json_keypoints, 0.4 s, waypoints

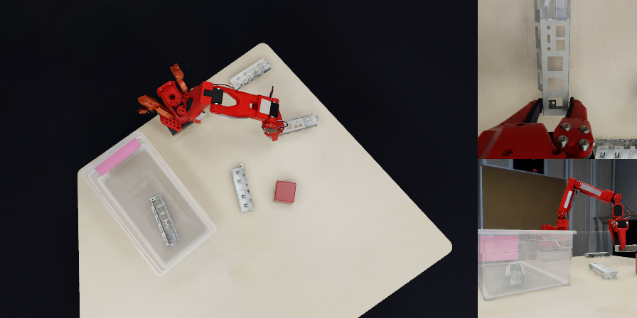R 159 163 61, 2 2 -100, 95 -32 1, 28. Camera 378 -87 1436, -15 10 -98, 56 83 0
{"arm": {"points": [156.0, 160.1, 180.6, 136.3, 170.7, 60.4, 181.3, 155.3, 61.1]}}

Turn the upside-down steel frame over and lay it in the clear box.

{"arm": {"points": [219.7, 120.7, 196.7, 216.5, 134.4, 76.7, 235.5, 114.7, 77.1]}}
